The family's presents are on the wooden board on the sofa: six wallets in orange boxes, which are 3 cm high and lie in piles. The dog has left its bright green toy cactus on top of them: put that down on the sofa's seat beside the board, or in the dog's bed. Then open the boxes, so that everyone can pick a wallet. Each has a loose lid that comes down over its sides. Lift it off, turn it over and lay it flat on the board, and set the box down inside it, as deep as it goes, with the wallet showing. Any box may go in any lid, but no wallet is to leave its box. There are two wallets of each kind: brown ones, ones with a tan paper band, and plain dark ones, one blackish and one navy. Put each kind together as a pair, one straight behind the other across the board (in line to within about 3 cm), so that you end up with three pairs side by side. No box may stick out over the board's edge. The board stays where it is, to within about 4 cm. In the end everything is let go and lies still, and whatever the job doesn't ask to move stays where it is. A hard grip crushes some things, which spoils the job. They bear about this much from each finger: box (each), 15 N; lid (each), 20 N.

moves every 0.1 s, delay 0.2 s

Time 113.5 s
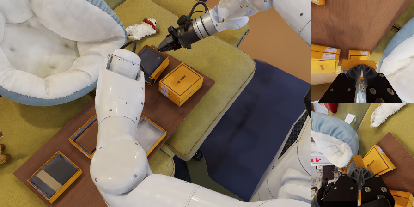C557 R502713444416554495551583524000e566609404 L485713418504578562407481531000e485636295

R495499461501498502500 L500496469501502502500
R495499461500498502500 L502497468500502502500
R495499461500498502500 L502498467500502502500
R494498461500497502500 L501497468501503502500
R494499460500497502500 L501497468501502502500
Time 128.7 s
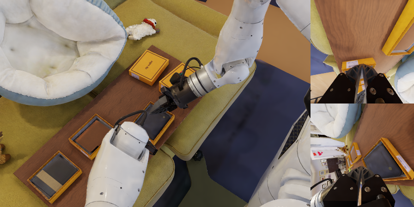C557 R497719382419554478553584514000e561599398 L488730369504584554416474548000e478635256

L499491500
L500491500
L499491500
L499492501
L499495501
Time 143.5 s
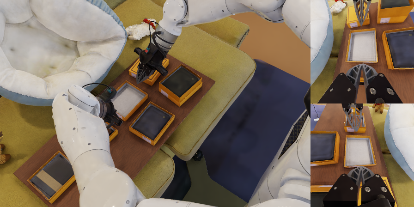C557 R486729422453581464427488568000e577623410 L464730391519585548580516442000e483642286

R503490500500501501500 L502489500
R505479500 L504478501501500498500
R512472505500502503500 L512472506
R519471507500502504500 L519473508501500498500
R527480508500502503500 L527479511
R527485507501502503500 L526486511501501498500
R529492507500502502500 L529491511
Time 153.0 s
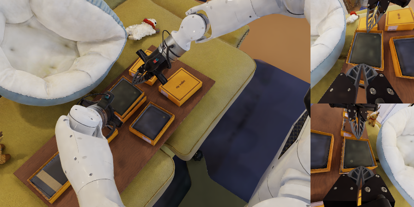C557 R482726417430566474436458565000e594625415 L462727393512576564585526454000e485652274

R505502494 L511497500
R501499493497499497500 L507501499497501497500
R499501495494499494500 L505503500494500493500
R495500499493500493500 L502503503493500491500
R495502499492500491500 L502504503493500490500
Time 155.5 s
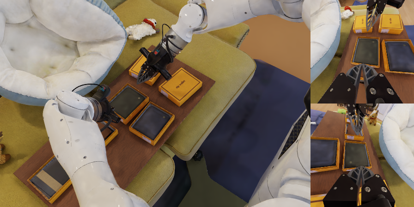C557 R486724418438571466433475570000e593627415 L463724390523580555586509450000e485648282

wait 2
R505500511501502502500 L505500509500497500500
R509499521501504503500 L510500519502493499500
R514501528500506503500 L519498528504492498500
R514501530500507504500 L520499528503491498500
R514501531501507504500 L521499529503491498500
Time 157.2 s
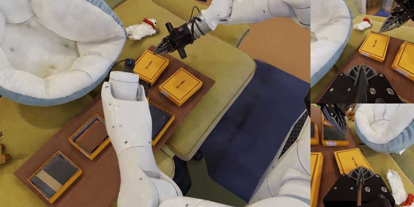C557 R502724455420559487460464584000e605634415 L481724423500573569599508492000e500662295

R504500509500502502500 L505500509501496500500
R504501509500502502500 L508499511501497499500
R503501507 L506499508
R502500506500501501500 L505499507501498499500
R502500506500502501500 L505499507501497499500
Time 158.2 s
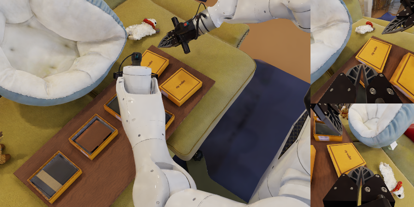C557 R505724462418556492465462586000e605636415 L484725429495571570600507501000e506665300

L501498502
L501498502
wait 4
R499508499 L500509500
R499516498 L500517500
R500522498 L501524498
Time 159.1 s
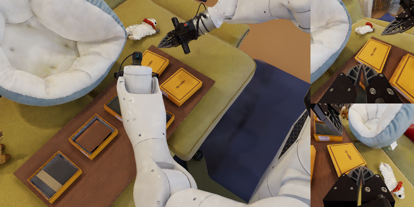C557 R505726461417555491465462586000e603638414 L484726430495570571600506501000e507665300

R500522499 L503524499
R500518499 L503519500
R501513498 L503514500
R499506497 L504507503
R497502495 L505503505
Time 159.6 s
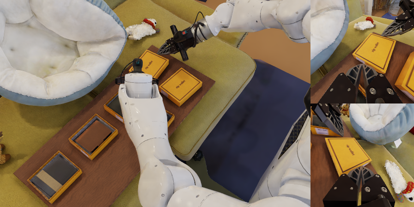C557 R504734460417555491465462586000e600643412 L484734430495571570600506501000e509665303

R496500493 L505500507
R496500492 L504501507
R497500493 L504500505
R497500493 L506498504
R501500490499502500500 L508498502501505500500
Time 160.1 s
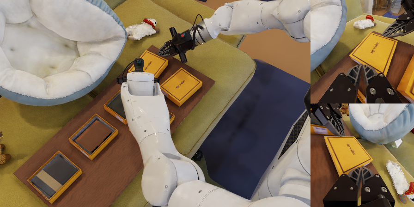C557 R503734459417556493467461586000e602642413 L485735432494571570600507502000e510664305

R505500488499504500500 L509498500501507500500
R509500480499506501500 L509498497501509500500
R512500478499508501500 L510498496500512500500
R512500476499507500500 L509498496500511500500
R509499478499506500500 L507498497501510500500
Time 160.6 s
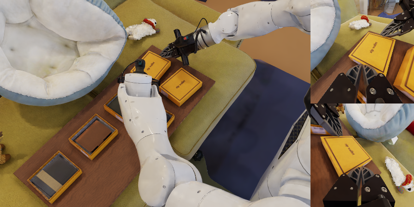C557 R508734457417556504478461589000e610637414 L488735430503571570599506489000e508663304

R503499484e515499498 L505499499501505500500
R497499489e505503498 L503499501
R496491494 L505491502
R497484494 L506484502
R495478495 L505478503
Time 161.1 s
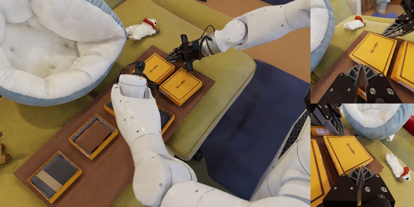C557 R511733453418556509484462591000e620634414 L488733429507571570598507483000e505661303

R495476495 L504476502
R495480495505493501500 L505479502502505503500
R495484495511489500500 L505484502503509507500
R496488494513487500500 L506488501503510509500
R495488493513486500500 L506490500504509508500
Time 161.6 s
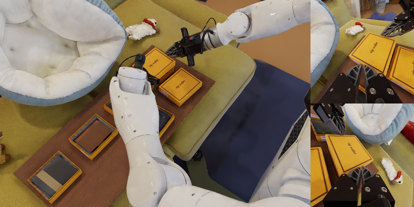C557 R511725453418556508477454586000e623630414 L488725429507570571597512478000e502661300

R496490493513485500500 L507490499506509507500
R495489493512485501500 L507491498506509506500
R496490493512484502500 L508493497507508505500
R496489493511484503500 L508493496508507505500e499510484
R495491492511484503500 L508494494508507505500e500511482
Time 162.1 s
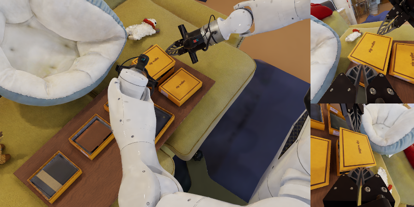C557 R511721451417555499457436563000e623629414 L487720429507564576590528468000e499661294

R495491492511483503500 L508493494508506504500
R495492490510483504500 L506494493509506503500
R495492491509484504500 L507494493510507503500
R496494489508483505500 L506496491510507504500
R496494489509483506500e488512500 L506496491510507504500
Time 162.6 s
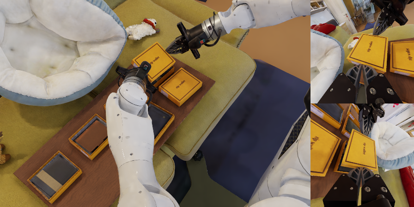C557 R511717448416552485446423535000e620630415 L488717425510552585584542465000e498665285

R496496489509484506500e488514499 L506499490509507505500
R495495488507484508500 L505499489509507505500
R495496487507484508500 L506499488510507506500
R495497487508484508500 L505500487510507507500
R495497486508485509500 L505503486508508507500
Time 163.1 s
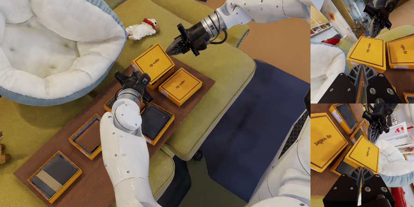C557 R510714443417546468450413505000e613635414 L487713421515536592574557466000e497667278

R495498486508486510500 L505503486508508509500
R496498484510487510500 L504502485508507512500
R496499483511488509500 L504503484506507513500
R496499482512490509500 L504502484505506515500
R496499482514491509500 L504501484504505517500
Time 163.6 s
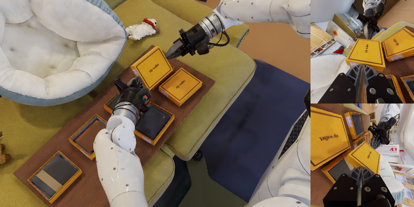C557 R509714436420539455470408474000e607639414 L487713413521525595555577468000e495667271

R498498480514491509500e508490503 L506501483504506517500
R497497480514491509500e507490503 L505501483504506517500
R497498480514491508500 L505502483503505517500e500501483
R497498481514491509500 L506502483503505518500e501501483
R497497481513491509500 L505500485504504516500
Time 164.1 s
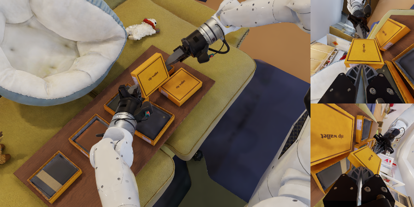C557 R508714429420539454488415448000e609637414 L486713405520525595526592470000e494666264

R497497483510493507500 L504500487503504513500
R497498486508494506500 L506502489502504510500
R498498491504496503500 L506502494501503505500
R498498491504497503500 L506502495501502505500
R498497490506496504500 L506501494502503507500
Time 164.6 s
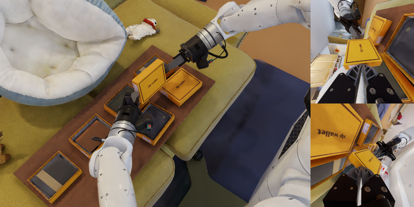C557 R508714424421539453503425434000e612636414 L486713400519525595504596474000e493665258

R498497488506495505500 L506501492501503507500
R497497489506496505500 L506501492501503508500
R498499490504497503500 L506500494501503506500
R499499493501498502500 L507501497
R499498495 L506500500
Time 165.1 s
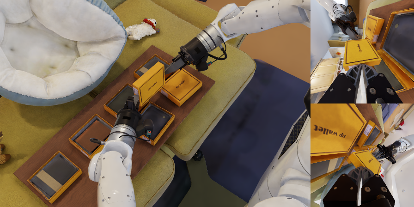C557 R507714421421539453511434426000e613635414 L486713396519525595491597476000e493664255

R499498496 L506500501
R498498496 L506500501
R498498496 L506500500
R498498496 L505500501
R498498496 L505500501
R498498496 L505500501
R492498485505496503500 L499500490502502506500
R486498474510494506500 L493500479503504511500
R483497466511493508500 L488501471503504513500
R483497464511492508500 L488501470503505515500
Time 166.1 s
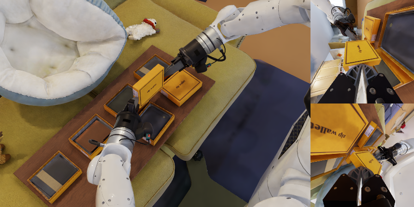C557 R505714417421540453517441421000e614635414 L483713392519525595482596479000e492662252

R482497464511492508500 L488501470503505515500
R481496464512492508500 L487500470503504515500
R482497462512492508500 L486500470503504515500
R482497463512492509500 L486501470503505515500
R482497462512492509500 L486501470503505515500
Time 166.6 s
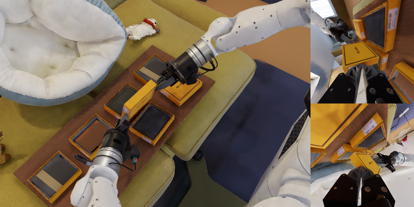C557 R496714402421540454533464413000e613634415 L475713376519525595454588486000e491656243

R482497462511492508500 L485501470502504515500
R482496462512492508500 L485501470502504515500
R482496462513492508500 L486500470502504516500
R482496462513493507500e492505499 L486501470501503517500
R482496462514493506500e491505499 L486500470500502517500
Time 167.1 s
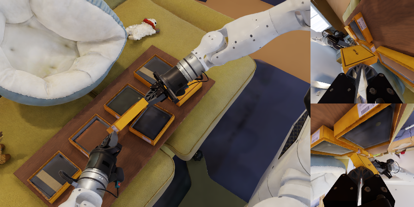C557 R487714386421540454547492412000e609635415 L467713360518526595429571494000e490650235

R482495463514493506500 L487500470499502518500
R482495463515493506500 L488500471498503518500
R483495464516493505500 L489500472497503518500
R484495464515493504500 L489498473497503519500e506488483
R484494466515492504500 L490498475497504518500e506488484
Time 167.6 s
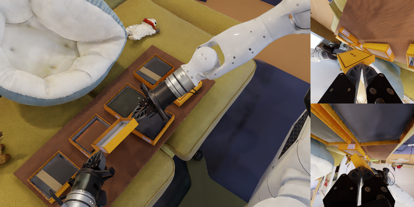C557 R479715370422547459555521419000e602636414 L458714345511534593410542495000e492643227

R485495467515492504500 L490498476497504518500
R485494468514492504500 L490499477496505518500
R486495468514492503500 L491498478496505518500
R485495470514492503500 L491498479496505518500
R486495470514492503500 L492499479495506517500
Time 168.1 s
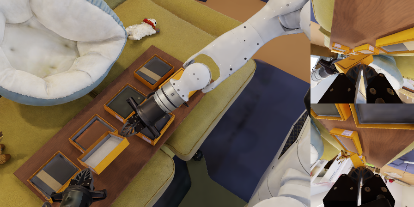C557 R471715357424554465562545436000e591635413 L450714331504544590400508500000e494636220

R486496471514491503500 L493499480495507517500
R486496471514491503500 L492499481495508517500
R486498473513491503500 L493501482495509516500
R486499473513490503500 L493501483496509516500
R487502474513490503500 L493503483496509516500
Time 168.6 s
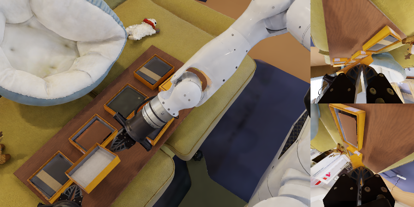C557 R465715345427561470568561459000e578633409 L444715319498554584404477513000e496631216

R487502474513490503500e474498486 L493506483496510516500
R488506475512489503500 L494508485497511516500
R488508476512489504500 L494510486497510515500
R490512479512489504500 L497515488497511515500
R491515481512489503500 L498518490497512515500
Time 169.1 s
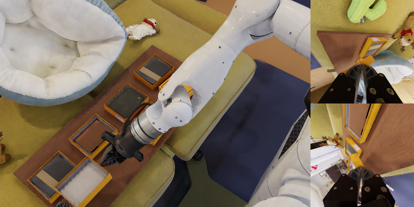C557 R459720335429565473569571488000e564631401 L438719309494560579419451531000e496630215

R493519487512489503500e473488478 L501522495498512514500
R495521489512488504500e473486477 L502524498498512514500
R496520495510491504500 L506525501499509509500
R497519497506494503500 L507523504500506504500
R498516496502497502500 L506517505500505502500
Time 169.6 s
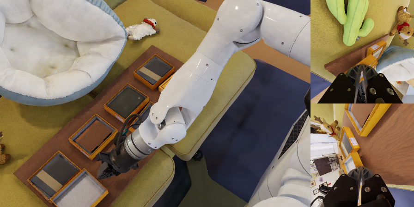C557 R457732330430567475565574516000e553629392 L436732304492563577441434548000e494632218

R499512495e489498487 L503511506501504501500e487497517
R501505497e490491491 L501505502
R503500500 L501502498
R504498503 L500500497
R504498505 L497500496
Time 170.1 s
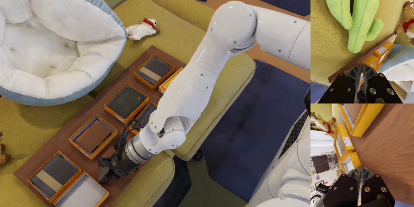C557 R457736330430567474564574518000e550629388 L436736304494563578444433549000e489631223

R502495507 L496495496
R501491505e498485500 L498491496
R500484505e498480500 L498484497
R501480504 L497479498
R500487504 L496485499
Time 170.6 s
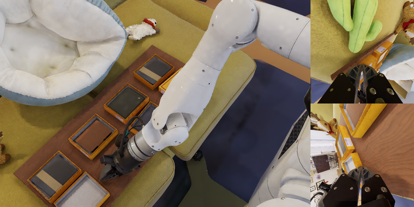C557 R459732331430566474564575518000e550625389 L436733302495563577444434550000e490630223

R499495503 L497493499
R499499502 L499499499
R499499502 L499499499e498496501
R499499502 L499499499
R499499502
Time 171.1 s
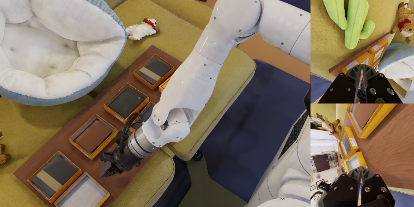C557 R459729331430566474564575518000e550621390 L435730302494563578444433550000e491628221

R499500502
hold
hold
hold
hold
